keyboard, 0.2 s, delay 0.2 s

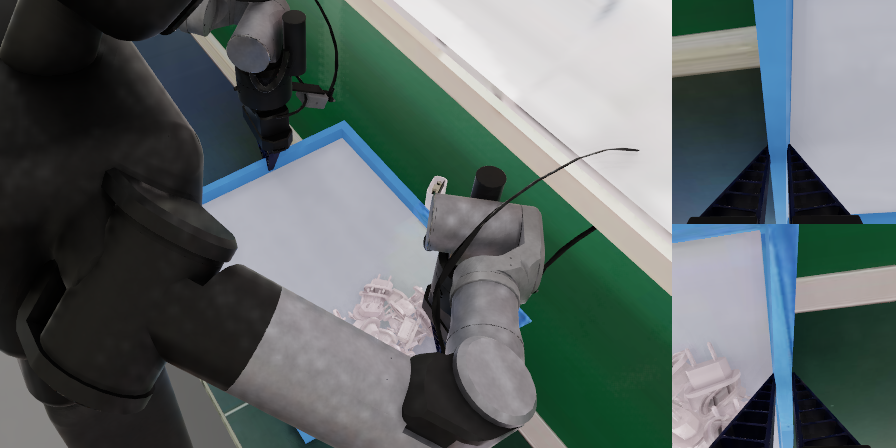R 157 888 523, 2 100 4, 44 3 -90, 18. L -119 887 923, 2 100 4, 44 3 -90, 18. Camera 955, 0 75 66, 100 0 0

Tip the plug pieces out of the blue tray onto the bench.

R> d22 r17 w6 i2 l4 x18 L> d22 r15 w6 i2 l4 x18
